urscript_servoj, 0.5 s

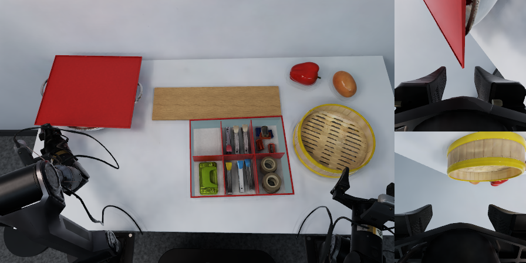R joints -24 1 1 9 20 -9, 169 -360 155, 89 -35 -29, 37 93 -1, 98. L joints 23 101 -21 -20 -58 -68, 317 507 104, 70 64 -33, -46 5 -89, 39. Camera 10 15 854, 38 6 -92, 2 -100 -5
servoj([-0.4195, 0.0102, 0.0243, 0.1487, 0.3418, -0.1573]) # right
rq_move(4) # right
servoj([0.4053, 1.7662, -0.3595, -0.3455, -1.0091, -1.1827]) # left
rq_move(156) # left

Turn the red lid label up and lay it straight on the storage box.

rq_move(2) # right
servoj([0.4412, 1.8996, -0.4326, -0.3945, -1.1373, -1.2467]) # left
rq_move(153) # left
